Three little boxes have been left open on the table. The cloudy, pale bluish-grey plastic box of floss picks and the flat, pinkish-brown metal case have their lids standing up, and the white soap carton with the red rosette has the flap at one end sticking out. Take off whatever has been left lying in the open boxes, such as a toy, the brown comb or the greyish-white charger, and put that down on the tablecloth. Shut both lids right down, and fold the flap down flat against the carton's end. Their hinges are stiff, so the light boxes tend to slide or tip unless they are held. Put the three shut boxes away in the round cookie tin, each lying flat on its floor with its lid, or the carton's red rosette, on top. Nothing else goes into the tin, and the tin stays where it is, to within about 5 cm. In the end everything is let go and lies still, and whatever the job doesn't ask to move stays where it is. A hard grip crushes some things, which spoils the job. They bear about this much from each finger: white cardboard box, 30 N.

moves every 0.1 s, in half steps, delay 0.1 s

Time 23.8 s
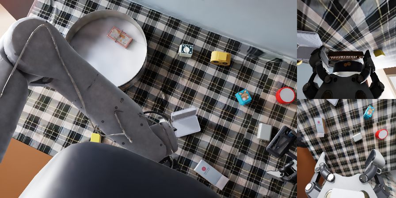C580 R588716251467590527564501577122e601655156 L499744266496599514408502460106e447643295

L487542495
L493534499
L497518499498500501514
L497508499499500503509
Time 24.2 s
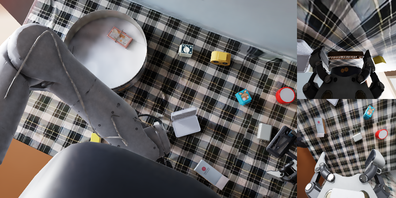C580 R588716251467590527564501577122e601655156 L497752265495599513408501460108e446647295

L497504499501500502505
hold
L497502499
hold
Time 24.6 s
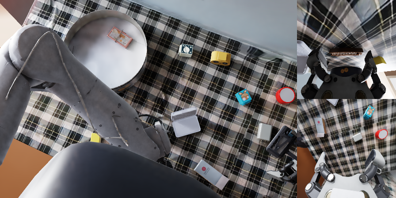C580 R588716251467590527564501577122e601655156 L496752265494599514408500460115e446647295

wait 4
L501476502497500499500
L503452503
L530426517486502493500
L551412526475504487500
L582430551460502478494
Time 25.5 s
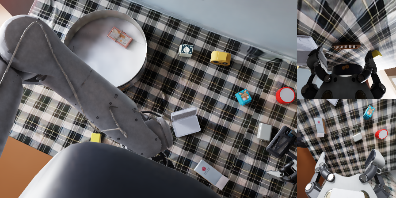C580 R588716251467590527564501577122e601655156 L499742265496600504407498463115e443642297

L602458558445506474494
L592480569452502480491
L576492554459500486494
L567498538464500488493e574464489
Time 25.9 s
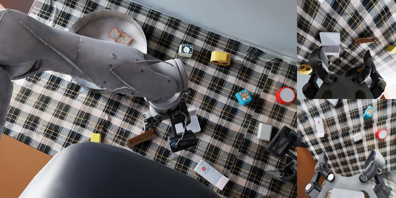C580 R588716251467590527564501577122e601655156 L516735274510594468405499468107e440641297

L559498544469504490500
L552498547474504492500e581488475
L544498540477504493500e576504469
L525500526489502496500
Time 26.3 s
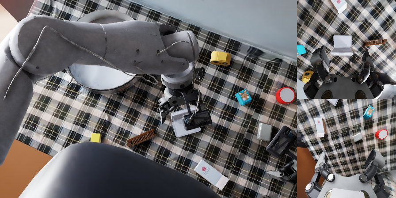C580 R588716251467590527564501577122e601655156 L527734279516583447404499471101e452638295

L505504515
hold
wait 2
L501518502500502500500
L503538501500504500500
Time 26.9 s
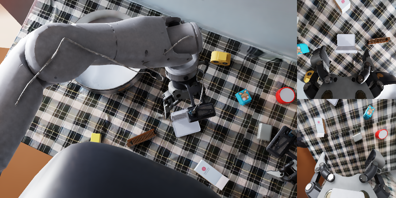C580 R588716251467590527564501577122e601655156 L529735281516582445404500472101e458639292

L502546499500504500494
L500544500500502500494e530522478
L498526501500500500494e520508487
L496510502
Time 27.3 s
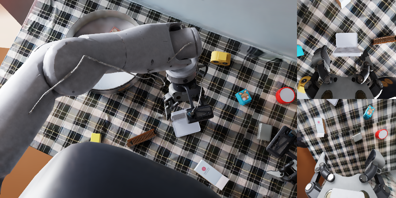C580 R588716251467590527564501577122e601655156 L530743281515582444404500474096e462644288

hold
hold
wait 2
L503498501500500500494
L501498502500500500494
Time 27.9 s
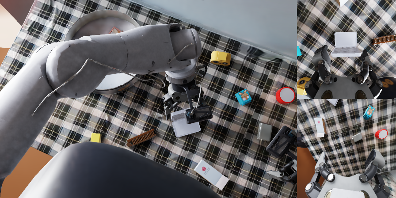C580 R588716251467590527564501577122e601655156 L529744281515582445404500474093e463644288

L501500502500500500488
L500500500500500500488
L499502498515500504488e507464506
L500500496527500508494e507444510
